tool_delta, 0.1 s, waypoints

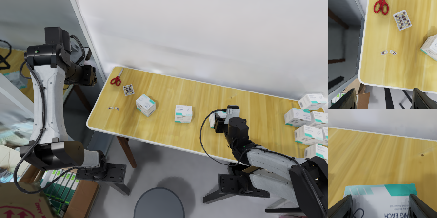R 294 773 423, -3 41 91, 100 1 3, 57. L -276 560 453, 5 90 44, 100 -2 -8, 56. Camera 862, 2 86 51, 100 -2 0

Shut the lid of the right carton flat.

R528509488499498500499 L501500500499499500501
